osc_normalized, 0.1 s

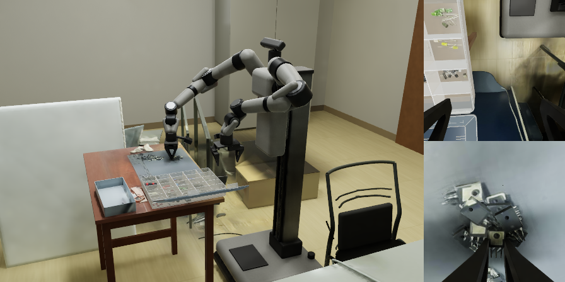R 439 -226 17, 0 0 -100, 32 95 0, 14. L 285 172 124, -6 -2 -100, -100 1 6, 89. Camera 911 1702 823, -32 -88 -34, -94 34 0

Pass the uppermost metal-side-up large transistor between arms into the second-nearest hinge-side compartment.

[0.008, -0.006, 0.016, -0.003, 0.001, -0.002, 0.80, 0.025, -0.034, 0.015, -0.044, -0.064, -0.079, -0.01]
